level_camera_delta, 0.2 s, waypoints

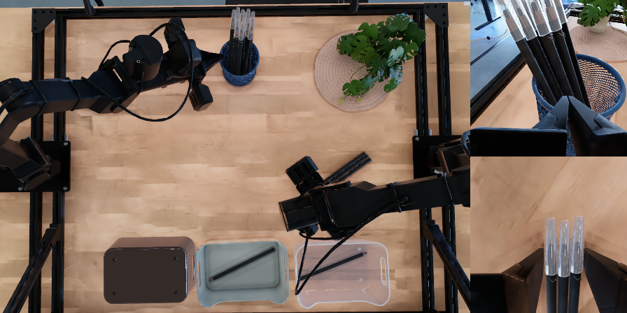R 180 842 -54, -2 100 0, -58 -1 82, 29. L -40 753 245, 86 39 34, 37 0 -93, 0. Camera 859, -1 100 4, 100 1 0

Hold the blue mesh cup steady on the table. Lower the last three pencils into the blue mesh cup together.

R494457515501507509471 L499502499499499502500
